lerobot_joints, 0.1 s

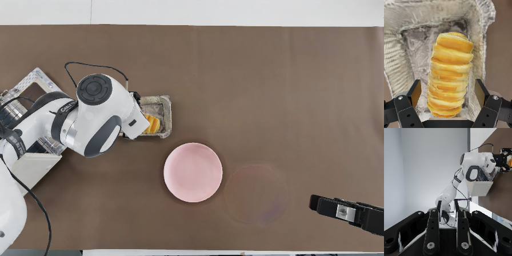R joints 15 -46 -12 -143 80 113 -6, 382 -184 520, 24 97 -9, -2 -8 -100, 26. L joints 4 23 -32 -110 12 129 65, 570 183 55, -4 -2 -100, -100 8 3, 78. Camera 451 -3 874, 11 1 -99, 0 -100 0
{"right_j1.pos": 15.0, "right_j2.pos": -46.1, "right_j3.pos": -11.7, "right_j4.pos": -142.9, "right_j5.pos": 79.7, "right_j6.pos": 113.4, "right_j7.pos": -6.2, "right_grip.pos": 29, "left_j1.pos": 3.8, "left_j2.pos": 22.5, "left_j3.pos": -31.9, "left_j4.pos": -110.3, "left_j5.pos": 12.0, "left_j6.pos": 128.7, "left_j7.pos": 64.6, "left_grip.pos": 88}

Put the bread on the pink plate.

{"right_j1.pos": 15.0, "right_j2.pos": -46.1, "right_j3.pos": -11.7, "right_j4.pos": -142.9, "right_j5.pos": 79.7, "right_j6.pos": 113.4, "right_j7.pos": -6.2, "right_grip.pos": 29, "left_j1.pos": 2.6, "left_j2.pos": 23.9, "left_j3.pos": -30.3, "left_j4.pos": -111.7, "left_j5.pos": 15.3, "left_j6.pos": 132.5, "left_j7.pos": 62.9, "left_grip.pos": 88}
